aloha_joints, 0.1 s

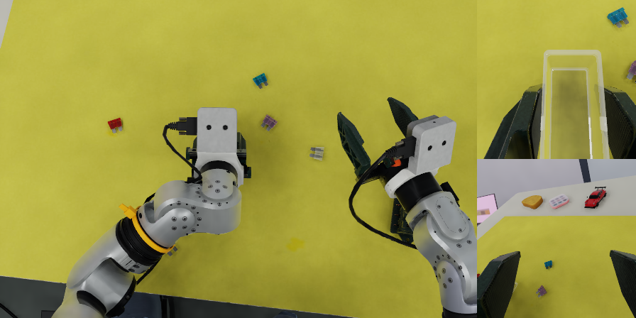R joints -20 -57 -8 -17 81 38 -1, 356 -166 159, 85 49 -21, 41 -85 -32, 72. L joints -49 9 -32 0 -81 44 84, 345 18 35, 70 5 -71, 7 -100 -1, 37. Camera 106 -26 992, 21 2 -98, 8 -100 0
[-0.859, 0.163, -0.554, -0.004, -1.421, 0.776, 1.472, 0.47, -0.343, -0.988, -0.133, -0.291, 1.414, 0.670, -0.015, 0.90]

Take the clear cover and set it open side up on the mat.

[-0.859, 0.162, -0.555, -0.002, -1.419, 0.775, 1.472, 0.00, -0.325, -0.993, -0.148, -0.286, 1.406, 0.658, -0.014, 0.90]
